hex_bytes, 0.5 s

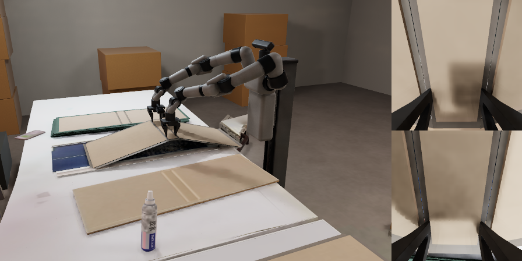R -251 709 2140, 0 100 -1, -92 0 -39, 50. L -143 712 1883, 0 100 -2, 92 0 38, 50. Camera 829, 0 34 94, 100 0 0

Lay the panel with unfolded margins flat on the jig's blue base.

8067FAAD281781D7F89A980A816ABE7F67E781199A
